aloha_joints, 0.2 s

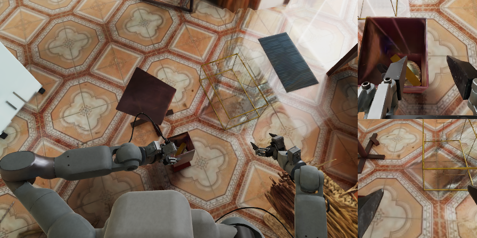R joints -102 43 68 106 37 -28 -41, 420 -443 387, 75 32 -58, 39 -92 -1, 101. L joints -12 -42 73 -122 -75 32 -10, 362 -66 369, 23 -65 -72, -94 -34 0, 49. Camera 40 -46 1511, 40 -2 -92, -3 -100 1
[-0.217, -0.741, 1.270, -2.138, -1.307, 0.565, -0.172, 0.48, -1.776, 0.750, 1.193, 1.854, 0.638, -0.493, -0.709, 1.00]

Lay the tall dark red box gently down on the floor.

[-0.240, -0.812, 1.328, -2.085, -1.330, 0.535, -0.204, 0.32, -1.776, 0.750, 1.193, 1.854, 0.638, -0.493, -0.709, 1.00]
